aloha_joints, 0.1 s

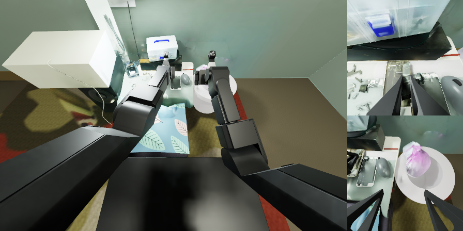R joints -26 0 13 -85 0 -13 69, 676 -139 103, 67 0 -74, 0 -100 1, 87. L joints 49 9 -13 29 6 11 -29, 816 70 33, 77 -4 -64, -5 -100 0, 16. Torso joints 320. Base. Camera 218 26 514, 50 1 -87, 0 -100 -1
[0.857, 0.158, -0.220, 0.509, 0.103, 0.194, -0.499, 0.16, -0.460, -0.006, 0.230, -1.488, -0.008, -0.228, 1.209, 0.87, 0.320, 0.000, 0.000, 0.000]

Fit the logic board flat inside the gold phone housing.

[0.859, 0.158, -0.220, 0.492, 0.103, 0.194, -0.491, 0.00, -0.460, -0.006, 0.230, -1.488, -0.008, -0.228, 1.209, 0.87, 0.320, 0.000, 0.000, 0.000]
